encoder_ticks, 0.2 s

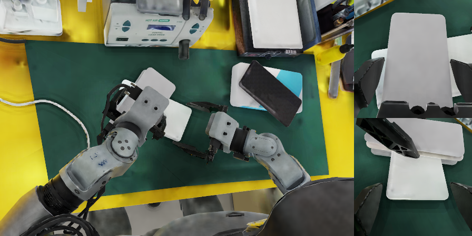R joints -11 -36 28 -25 11 25 36, 202 -20 26, 31 79 -53, 93 -37 -1, 81. L joints -16 48 -26 -39 -57 51 24, 240 67 30, 61 -43 -67, -56 -83 1, 81. Camera 135 208 684, 11 -30 -95, 0 -95 30
1926,1635,2370,1762,2170,2332,2453,81,1870,2590,1752,1606,1399,2624,2318,81

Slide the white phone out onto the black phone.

1912,1653,2389,1776,2158,2337,2443,82,1873,2590,1748,1609,1408,2618,2314,82
